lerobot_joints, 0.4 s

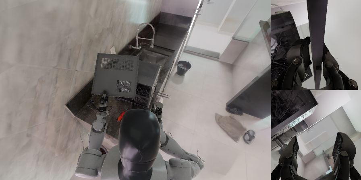R joints -65 -49 46 -139 -140 10 53, 429 -127 322, 92 11 37, -28 -48 84, 69. L joints 85 -76 -92 -127 -14 -2 4, 472 267 361, 83 -7 55, -55 1 83, 15. Camera -68 -1 1101, 62 4 -79, 8 -100 1
{"right_j1.pos": -65.1, "right_j2.pos": -49.3, "right_j3.pos": 45.6, "right_j4.pos": -139.2, "right_j5.pos": -139.8, "right_j6.pos": 9.5, "right_j7.pos": 53.5, "right_grip.pos": 57, "left_j1.pos": 85.2, "left_j2.pos": -75.7, "left_j3.pos": -92.0, "left_j4.pos": -127.3, "left_j5.pos": -13.8, "left_j6.pos": -1.9, "left_j7.pos": 4.0, "left_grip.pos": 12}

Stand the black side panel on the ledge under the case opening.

{"right_j1.pos": -58.2, "right_j2.pos": -57.2, "right_j3.pos": 36.9, "right_j4.pos": -135.2, "right_j5.pos": -153.5, "right_j6.pos": -1.5, "right_j7.pos": 57.1, "right_grip.pos": 51, "left_j1.pos": 78.4, "left_j2.pos": -79.3, "left_j3.pos": -87.4, "left_j4.pos": -127.5, "left_j5.pos": -8.2, "left_j6.pos": 3.4, "left_j7.pos": 7.4, "left_grip.pos": 0}
